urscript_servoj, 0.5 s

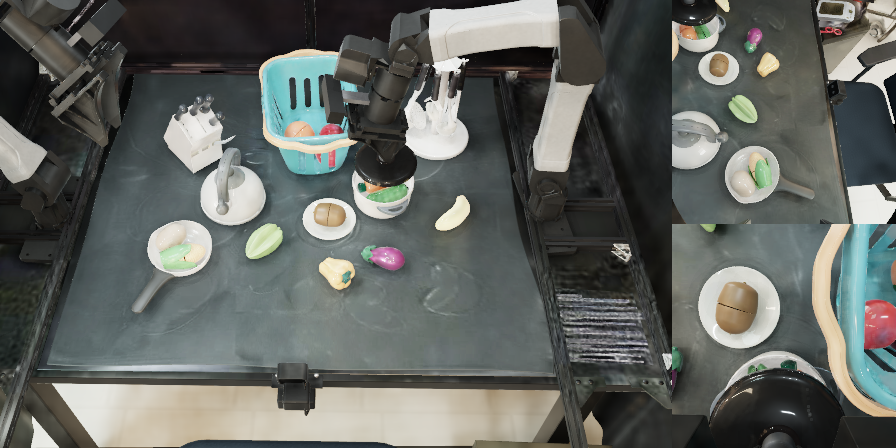R joints -13 92 78 -62 -3 -13, 42 -163 130, -1 24 -97, 100 9 1, 23. L joints -10 59 88 -76 5 -16, -78 271 310, -26 -64 -73, -96 10 25, 52. Camera -828 -54 1036, 62 -1 -79, -2 -100 0
servoj([-0.2202, 1.6131, 1.3585, -1.0746, -0.0457, -0.2189]) # right
rq_move(176) # right
servoj([-0.1820, 1.0235, 1.5381, -1.3306, 0.0949, -0.2800]) # left
rq_move(76) # left

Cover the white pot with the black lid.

servoj([-0.2198, 1.6032, 1.3548, -1.0662, -0.0536, -0.2199]) # right
rq_move(212) # right
